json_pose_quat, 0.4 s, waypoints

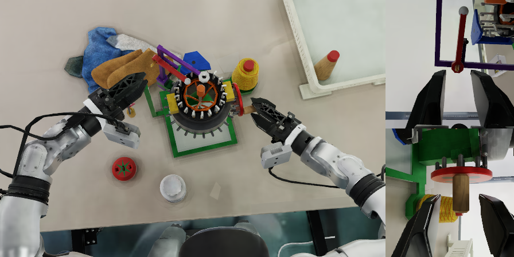R 337 -105 132, 67 71 -22, 26 6 96, 37. L 359 121 272, 63 -77 -4, -6 1 -100, 25. Camera 90 39 927, 26 -1 -96, -4 -100 0
{"right": {"position": [0.337, -0.105, 0.132], "rotation": [0.186, 0.341, 0.704, 0.594], "gripper": 0.037}, "left": {"position": [0.359, 0.121, 0.272], "rotation": [0.218, -0.256, 0.676, -0.656], "gripper": 0.025}}

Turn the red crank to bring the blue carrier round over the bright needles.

{"right": {"position": [0.344, -0.098, 0.131], "rotation": [0.189, 0.340, 0.703, 0.595], "gripper": 0.036}, "left": {"rotation": [0.217, -0.256, 0.676, -0.656], "gripper": 0.026}}
